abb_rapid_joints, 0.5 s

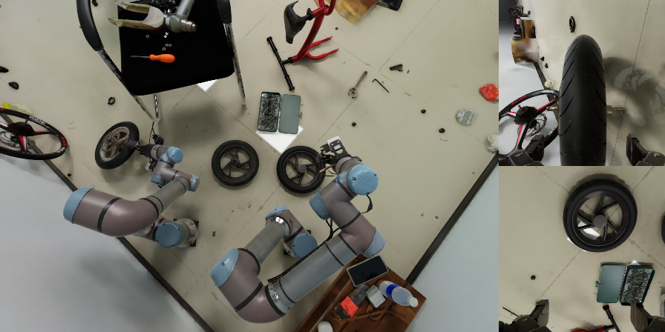R joints 44 -127 111 -94 -71 -41, 370 -365 425, 47 0 -88, 0 100 0, 87. L joints 77 -81 142 -145 -23 -179, 416 597 142, 16 91 -38, -20 -34 -92, 88. Camera 109 -94 1334, 21 6 -98, 8 -100 -4
T_ROB_R: MoveAbsJ [44.3,-127.2,111.3,-94.3,-70.5,-41.2], vmax, fine, tool0;
T_ROB_R: g_MoveTo 87.3;
T_ROB_L: MoveAbsJ [76.8,-81.3,142.5,-144.6,-22.6,-178.8], vmax, fine, tool0;
T_ROB_L: g_MoveTo 87.6;

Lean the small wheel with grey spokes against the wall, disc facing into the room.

T_ROB_L: MoveAbsJ [81.0,-74.3,141.2,-160.7,-22.4,-167.8], vmax, fine, tool0;
